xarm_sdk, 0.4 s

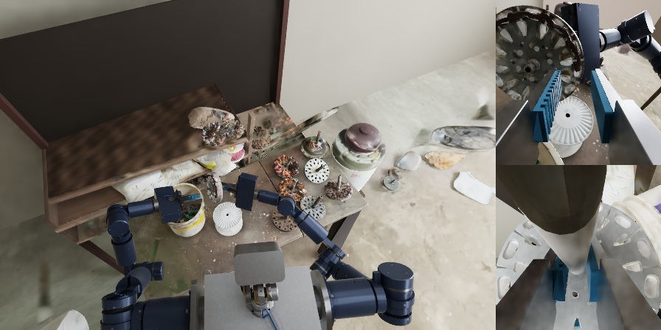R 527 113 235, 37 93 0, -42 17 -89, 11. L 436 203 298, 27 -91 -31, -90 -35 25, 23. Camera -128 29 1314, 57 -4 -82, -9 -100 -2
right.set_servo_cartesian([526.6, 113.2, 235.3, -90.3, 26.9, -22.2])
right.set_gripper_position(103)
left.set_servo_cartesian([436.0, 202.5, 297.9, 140.6, -66.6, -31.8])
left.set_gripper_position(212)

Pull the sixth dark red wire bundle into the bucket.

right.set_servo_cartesian([526.7, 113.1, 235.2, -90.3, 26.9, -22.1])
right.set_gripper_position(0)
left.set_servo_cartesian([446.6, 165.4, 284.4, 131.6, -64.3, -21.8])
left.set_gripper_position(201)
